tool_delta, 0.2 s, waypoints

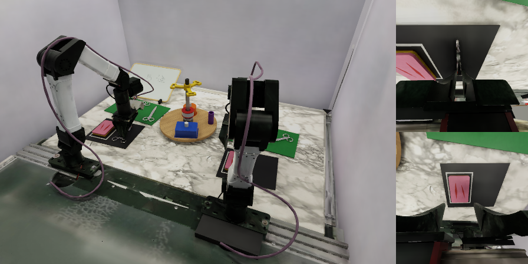R 144 581 698, 10 95 30, 95 0 -31, 81. L -323 656 879, -1 100 -1, 95 0 -33, 17. Camera 673, 0 59 80, 100 0 0

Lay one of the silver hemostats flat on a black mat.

R500500500500500500501 L503500501500501500513
